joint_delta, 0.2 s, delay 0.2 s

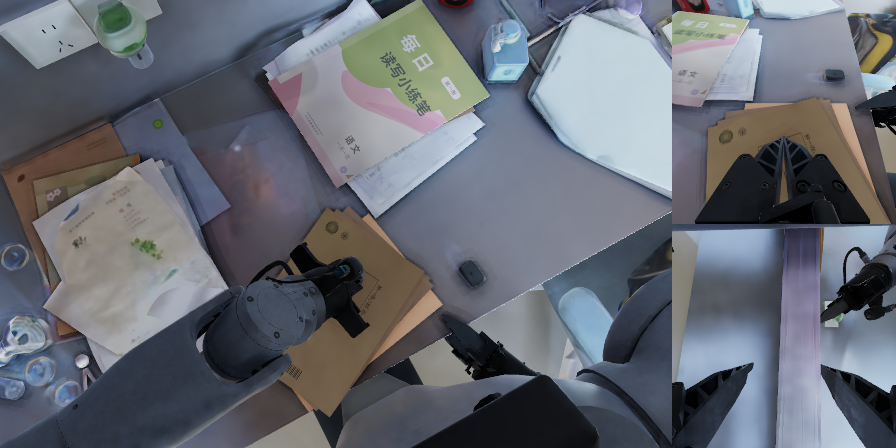R joints 41 76 -104 -65 -90 2 -74, 90 -152 -30, 95 32 -4, 4 2 100, 74. L joints 48 -45 5 -119 -42 37 3, 214 -60 37, 11 -61 -79, -98 -17 0, 0. Camera 133 17 837, 20 -11 -97, -47 -88 0

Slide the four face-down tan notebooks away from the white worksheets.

R517501497483501497528499
